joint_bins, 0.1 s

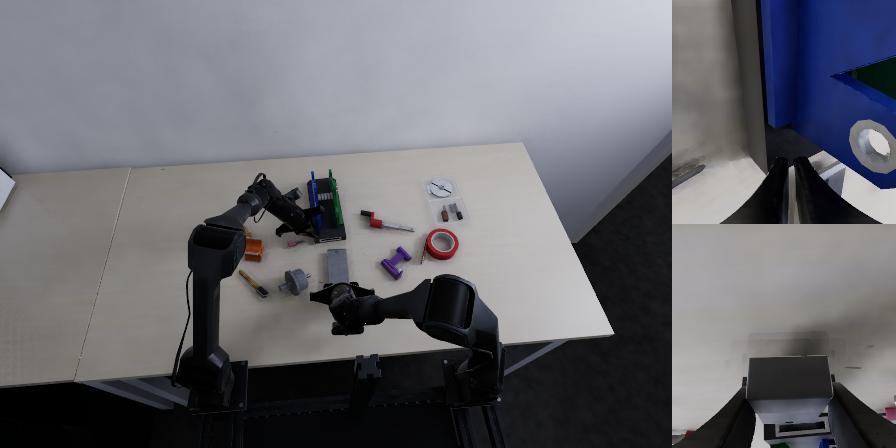R joints 70 114 -55 -62 37 -59, 237 9 40, 60 6 -79, -4 100 4, 40. L joints -13 132 -92 -43 60 6, 412 80 47, -6 -57 -82, 10 -82 57, 4. Camera -173 20 1005, 54 0 -84, -2 -100 -1

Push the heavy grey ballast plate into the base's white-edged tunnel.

124 129 125 127 127 125 0 128 128 128 128 128 128 10
